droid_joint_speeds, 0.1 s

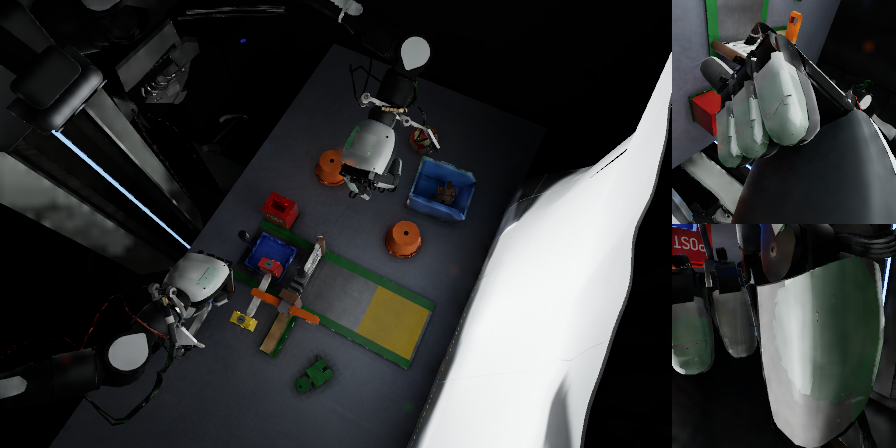R joints -30 -52 51 -100 44 -1, 268 -97 75, -42 -2 -91, 2 -100 1, 21, tips 34 95 71, 35 49 77, 22 75 8, 38 73 -4, 53 71 -16. L joints 16 -57 98 99 -82 14, 458 250 151, -8 -3 -100, -6 -100 4, 45, tips 26 -109 80, 26 -38 83, 19 -74 16, 36 -73 4, 52 -73 -8. Camera 571 -108 850, -18 32 -93, 87 49 0

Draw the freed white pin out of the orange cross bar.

[-0.32, -0.22, 0.18, 0.29, -0.08, -0.41, 1.00, 0.000, 0.000, 0.000, 0.000, 0.000, 0.000, 0.000, 0.000, 0.000, 0.000, 0.000, 0.000, 0.000, 0.000, 0.000, -0.02, 0.06, -0.11, 0.05, 0.12, -0.03, 0.46, 0.000, 0.000, 0.000, 0.000, 0.000, 0.000, 0.000, 0.000, 0.000, 0.000, 0.000, 0.000, 0.000, 0.000, 0.000]
